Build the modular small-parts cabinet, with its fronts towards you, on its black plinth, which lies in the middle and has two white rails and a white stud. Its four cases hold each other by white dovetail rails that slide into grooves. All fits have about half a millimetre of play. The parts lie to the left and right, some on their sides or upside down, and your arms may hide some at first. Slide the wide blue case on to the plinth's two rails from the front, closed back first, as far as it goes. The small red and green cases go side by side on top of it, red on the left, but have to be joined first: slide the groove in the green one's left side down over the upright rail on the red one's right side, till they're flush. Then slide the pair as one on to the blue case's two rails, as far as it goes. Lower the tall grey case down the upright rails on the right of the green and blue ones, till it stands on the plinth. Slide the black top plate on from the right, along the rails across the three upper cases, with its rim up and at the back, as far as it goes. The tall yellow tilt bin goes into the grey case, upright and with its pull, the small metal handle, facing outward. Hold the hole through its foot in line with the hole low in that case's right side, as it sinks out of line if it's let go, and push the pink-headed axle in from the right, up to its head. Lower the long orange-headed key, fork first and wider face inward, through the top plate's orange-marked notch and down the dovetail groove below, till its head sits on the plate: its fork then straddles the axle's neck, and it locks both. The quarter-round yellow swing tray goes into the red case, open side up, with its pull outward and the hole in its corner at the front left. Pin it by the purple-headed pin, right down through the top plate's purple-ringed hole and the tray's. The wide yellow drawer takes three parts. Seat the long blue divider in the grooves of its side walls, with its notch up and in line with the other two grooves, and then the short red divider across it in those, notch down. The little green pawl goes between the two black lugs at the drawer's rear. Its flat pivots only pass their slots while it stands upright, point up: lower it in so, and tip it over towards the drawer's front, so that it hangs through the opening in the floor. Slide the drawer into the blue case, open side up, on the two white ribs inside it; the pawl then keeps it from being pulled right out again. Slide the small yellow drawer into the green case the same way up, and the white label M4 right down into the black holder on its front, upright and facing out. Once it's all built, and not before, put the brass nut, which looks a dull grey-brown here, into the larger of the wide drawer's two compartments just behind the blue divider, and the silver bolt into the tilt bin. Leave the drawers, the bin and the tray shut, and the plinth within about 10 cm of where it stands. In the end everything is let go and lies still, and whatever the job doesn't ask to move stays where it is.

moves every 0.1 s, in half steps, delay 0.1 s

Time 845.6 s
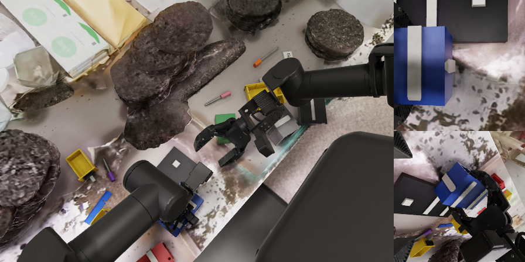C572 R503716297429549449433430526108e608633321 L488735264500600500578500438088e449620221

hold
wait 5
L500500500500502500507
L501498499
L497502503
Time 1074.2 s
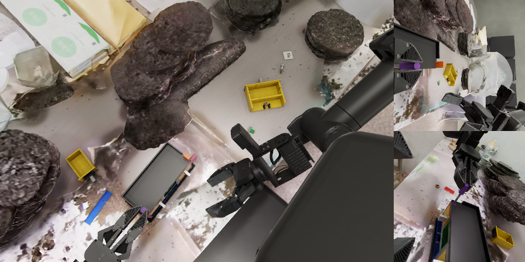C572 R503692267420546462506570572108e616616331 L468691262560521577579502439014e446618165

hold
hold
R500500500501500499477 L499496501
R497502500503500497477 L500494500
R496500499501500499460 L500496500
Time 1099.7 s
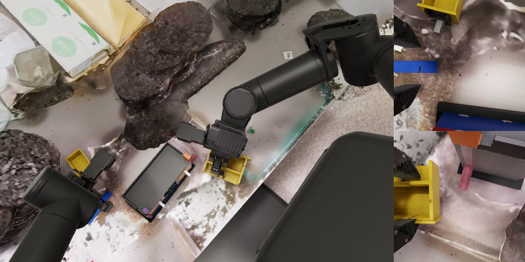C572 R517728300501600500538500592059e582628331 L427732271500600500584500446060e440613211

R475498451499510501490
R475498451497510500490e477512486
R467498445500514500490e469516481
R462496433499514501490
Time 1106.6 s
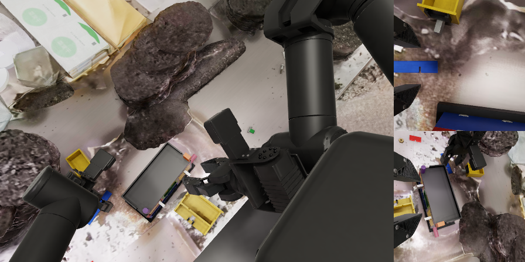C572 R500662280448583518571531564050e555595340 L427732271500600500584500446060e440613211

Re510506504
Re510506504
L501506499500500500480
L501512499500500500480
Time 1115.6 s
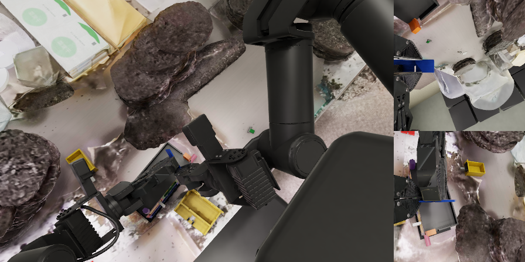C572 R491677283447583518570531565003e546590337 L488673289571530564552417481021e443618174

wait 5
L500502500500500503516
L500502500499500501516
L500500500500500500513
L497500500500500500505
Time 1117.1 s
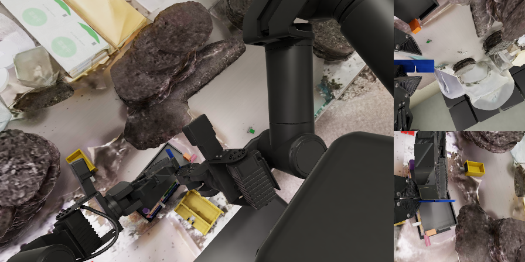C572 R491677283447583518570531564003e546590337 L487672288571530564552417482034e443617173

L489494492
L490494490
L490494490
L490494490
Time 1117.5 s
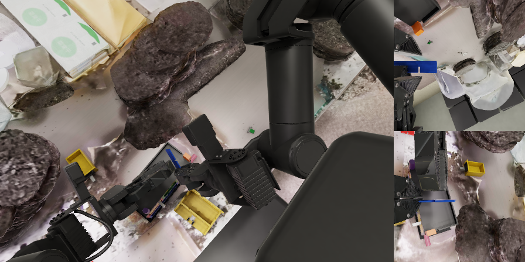C572 R491677283447583518570531564003e546590337 L484672286571530564552417482034e442616172

L490494493
L496496496
hold
hold
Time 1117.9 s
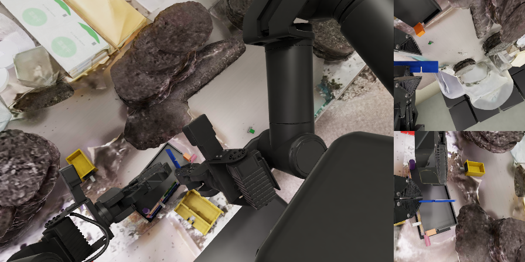C572 R491677283447583518570531564003e546590337 L483671285571530564552417482034e442614170

hold
R507522490497496492498 L504518476491496497515
R514544480497492483498 L509536453482492493515
R512548479495492482498 L513546438477490492511
R504528484497496489498 L513530457486494495500
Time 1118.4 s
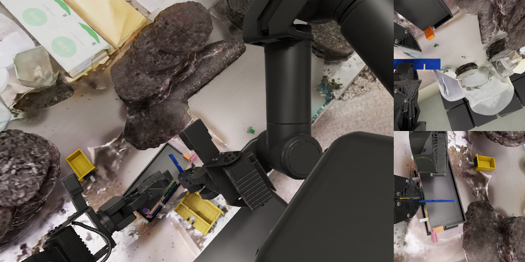C572 R494684280456589514570525567003e546592336 L484676278569534564550414493048e443613166

R505528486498496490498 L512530459484494496516
R512542479498492484498 L513536452480492492516
R515550476495490482498 L516546438476492490512
R505528483497494489498e504520499 L512532459483496495500
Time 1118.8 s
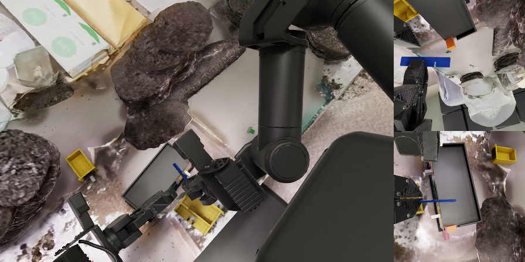C572 R497692277465593510569519570003e545595335 L486683269567540563546412507063e444611161

R507530484497496489498 L512530459486496495516
R512542479496494485498 L512538450482492493515
R514550477497492480498 L515548436474490492511
R505530483497494489498 L512528459484494493500
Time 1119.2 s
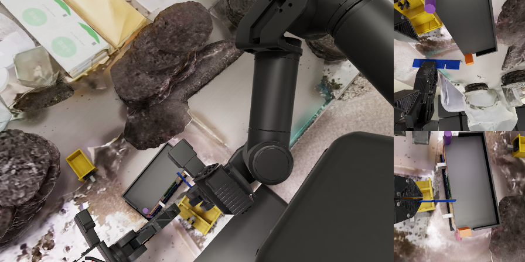C572 R500701273476597507568512572003e545599334 L488690259565545561542412521078e446610157

R504530484498494490498 L512528459486494495516
R514542480497492483498 L513538449482492493515
R514548474495490482498e494534483 L517548436477492492511
R504530484498494490498e504530490 L512532459483494495500
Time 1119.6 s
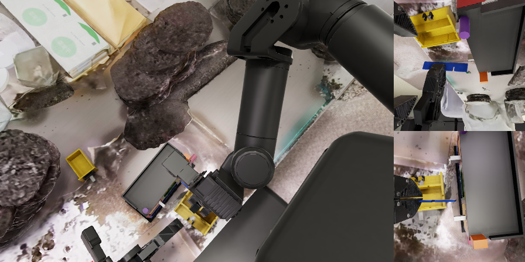C572 R502708269486599503565507576003e542602331 L491697250565549558537413533093e447608154

R507532484497496489498 L508530460483494495515
R511538480497494486498 L509532456483492495515
R508536483498494487498 L509536450483492495512
R507530484498494490498 L508528460486494495505
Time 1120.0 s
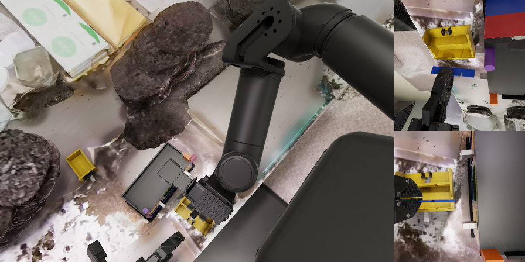C572 R505715266495600502563502578003e542607329 L492703242564553556532416544107e448608152

R503522489498496493498e507528490 L507524470487496496500
R501520493e514532494 L504514484493498499500
R503522494497500497498 L501506493
R503518497 L500502497
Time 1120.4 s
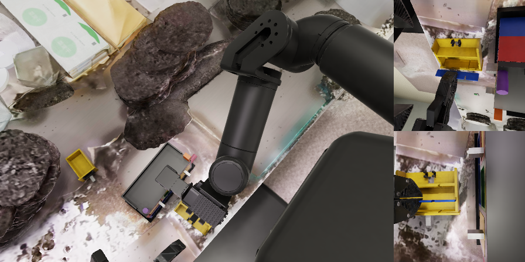C572 R506720265499600501561500579003e542612327 L493705239564555554530418549108e448608151

R499514499
R500514497e511524494
R503516497e514526494 L501502496
R503516497500500497498
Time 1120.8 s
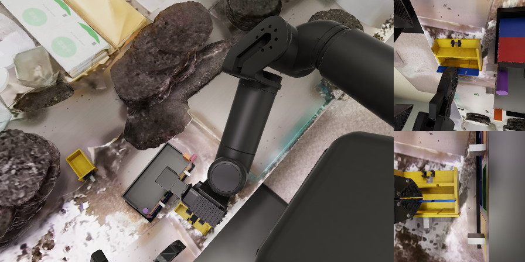C572 R506723265499600500561500579003e543614326 L493705239564555554530418549108e448607151

R500508497
hold
Re508510500
Re508510500
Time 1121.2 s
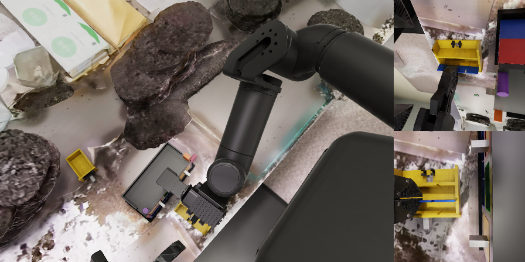C572 R505724264500600501560500580003e544616325 L493706238564555554530418549108e448607151

hold
hold
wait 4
R499500501497500500498
R499504501
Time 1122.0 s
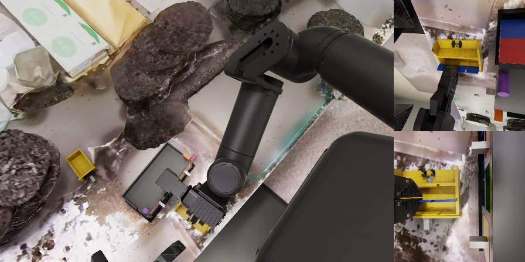C572 R506724264500600500560500580003e545617325 L493706238564555554530418549108e448607151

R499506501
R499504499e510514498
R500502497e511512500
R503502497
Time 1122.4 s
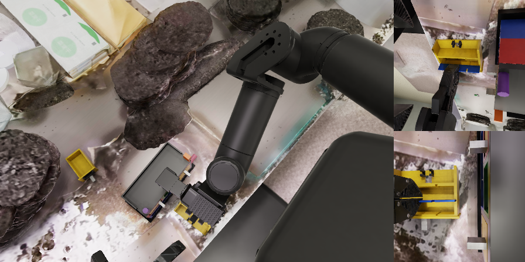C572 R505725264500600499561501580003e546618325 L493706238564555554530418549108e448607151

R501502499
hold
R499502499
R501502499e513512498
R501502499e514514500
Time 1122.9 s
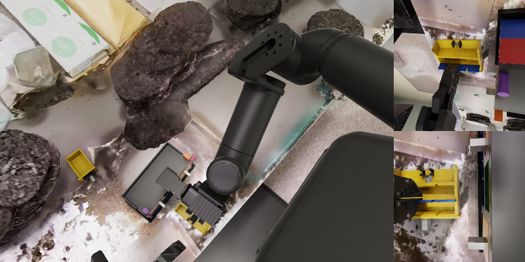C572 R505725264499600500560501580003e547619325 L493706238564555554530418549108e448607151

R503504497
R497502500
hold
R500500500
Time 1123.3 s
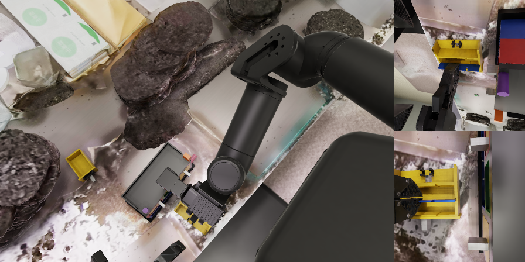C572 R505726265500600499561501580003e549621325 L493706238564555554530418549108e448607151

R500502500
R500502497e511512497
R500506497e513516496
R501508496
R501506499
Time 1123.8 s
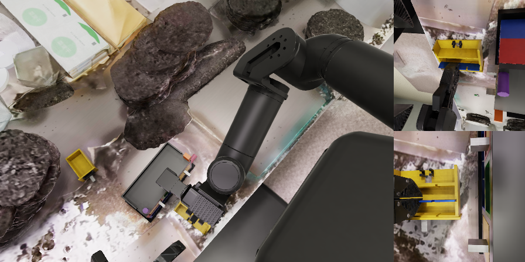C572 R505727264500600499561501579003e550622325 L493706238564555554530418549108e448607151

hold
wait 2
R499510499500500500508
R500518500
R501514499
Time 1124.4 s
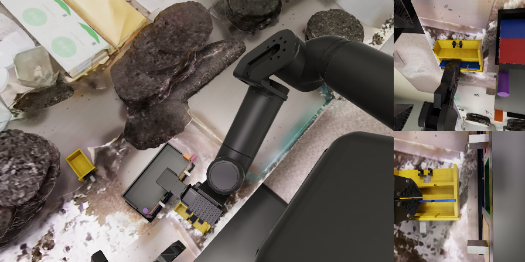C572 R505728265500600499561501579003e550623324 L493706238564555554530418549108e448607151

R503512500
R501514499
R503516500e510514493
R501512499e511516494
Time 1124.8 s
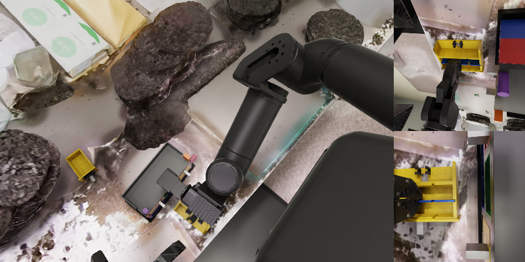C572 R505731265499600500560501580003e550624323 L493706238564555554530418549108e448607151

R501510499
R501510499
R500506500
hold
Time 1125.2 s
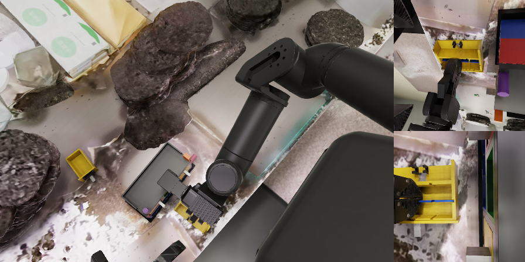C572 R505733265500600500561500579003e551626322 L493706238564555554530418549108e448607151

hold
hold
R501502499500500500514
R501502499500500500506
R501502499500500500505
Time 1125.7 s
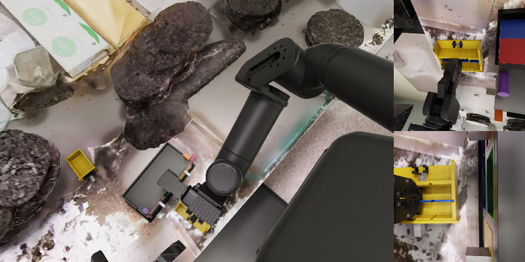C572 R505733265500600500561500579003e551626322 L493706238564555554530418549108e448607151

R501502499500500500505
R501502499500500500505
R501486499500500500505
R501468499500500500505
R497456500499500501520
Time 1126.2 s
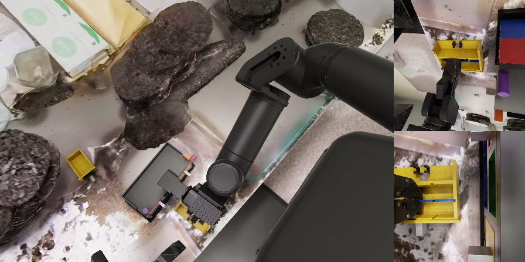C572 R506730264500600500561500580006e551625323 L493706238564555554530418549108e448607151

R494454503499500501518
R496466501500500500539
R494478500501500501531
R496490501501500501521
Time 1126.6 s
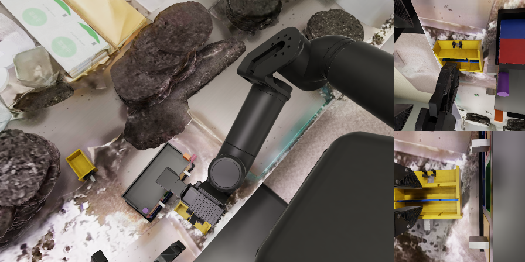C572 R506724264500600499560500580043e552623325 L493706238564555554530418549108e448607151

R499494501499500501507
R497496503
R496498501
R497498500
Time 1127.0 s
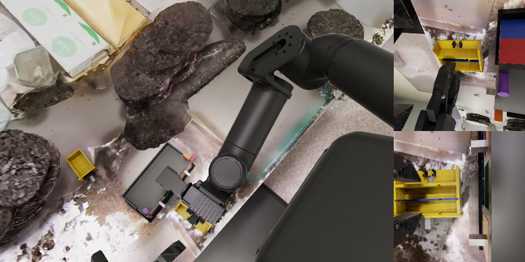C572 R506723265500600499560501580049e552623326 L493706238564555554530418549108e448607151

hold
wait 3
R497470511499494507500 L486506497503506508481
R498444523499488513500 L473512493506514517481
R495432531497484514500 L467510496506516520484
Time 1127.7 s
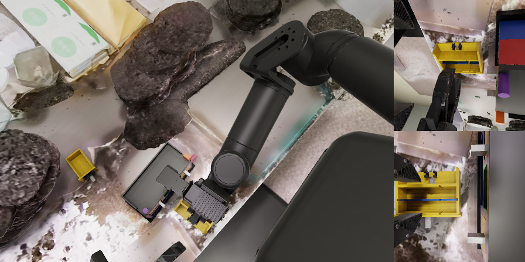C572 R505718267495600498557504582049e555619329 L491707237563558552537419546096e448607151

R495432528496484516500 L465508496506514520486
R493430533497486517500 L465510496505516521492
R496432530499486516500 L466510498506516520494
R495432531497484517500 L467508499506516520500
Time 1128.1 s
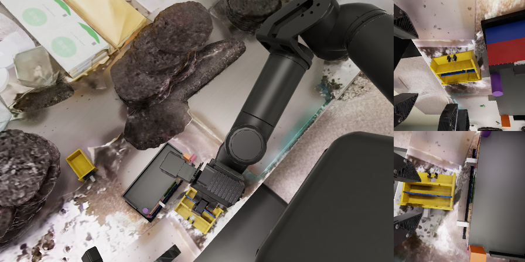C572 R505704272485599495546512588049e562609338 L484710235560566546554425538083e447606152

R495430531496484516500 L467508496506516520500
R495430534497486514500 L466508498506516520500
R492430531497486517500 L466508498506516520500
R495430531497486517500 L467508496506516520500
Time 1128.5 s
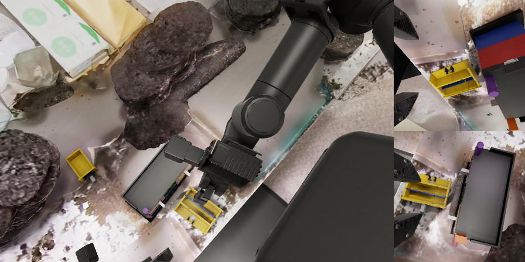C572 R504691277475596489534519592049e572599344 L478713234555572542568432528082e447605152

R496432533499486516500 L467508496505516518500
R493430533499486516500e550440515 L467508496505518518500
R493430533497486517500e554442510 L469510495505518518500
R495432534499484516500 L472510495505518518500
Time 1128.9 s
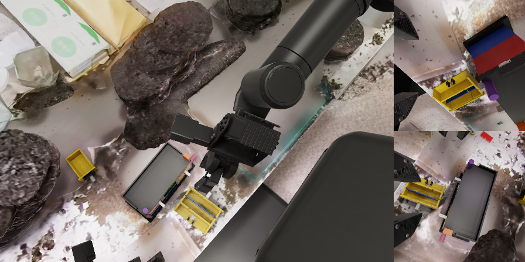C572 R504677283466592483521525594049e583588347 L471715232549579538580442516082e446604152

R496432535499486516500 L472510495503518517500
R492428534499486518500 L469510495503518517500
R493430533499486516500 L469510495503518517500
R493430533499486516500 L473510496502520516500
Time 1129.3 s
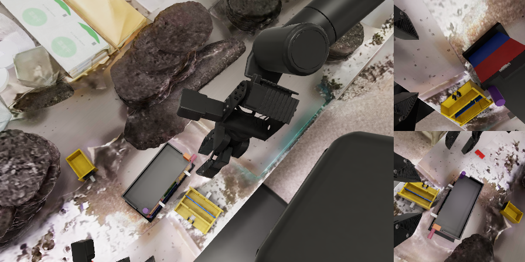C572 R504664288459588476507529595049e595580347 L464718230543584533588453504082e446604153

R493428535497486517500 L472510498502520516500
R494430538499488516500 L473510496503520517500
R492458526502494510500 L466514492500524520500
R493486513 L459516491499530521500
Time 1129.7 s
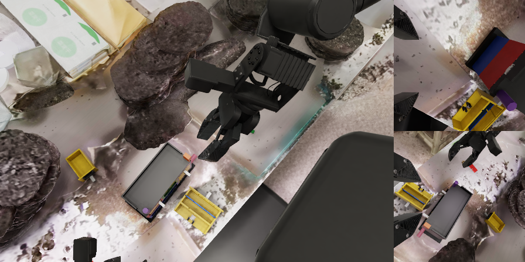C572 R503651294453583471496531595049e603576345 L457721228536589527593466489082e445604154

L455516492499532521500
L456516491499532521500
L455518489497532520500
L455518489497532520500
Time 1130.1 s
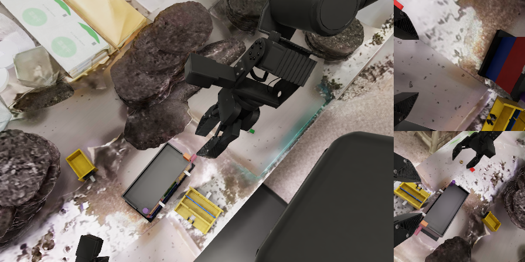C572 R503651294453583471495530595049e604576345 L447724226527595518592480466082e444605156

L453518491497532520500
L455518489496532518500e502516510
L453520491493532518500e502518510
L456520488492532517500
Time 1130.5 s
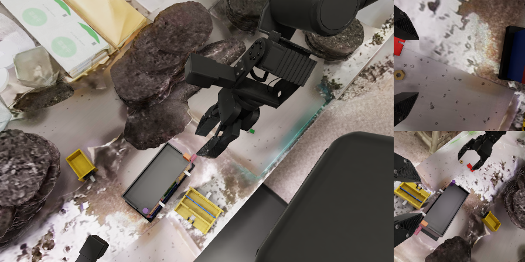C572 R503651294453583471495530595049e604576345 L437728223516598510583492445082e444606158

L474512495496518510500
L476510493497516509500
L470512493496520510500
L472512492496518510500
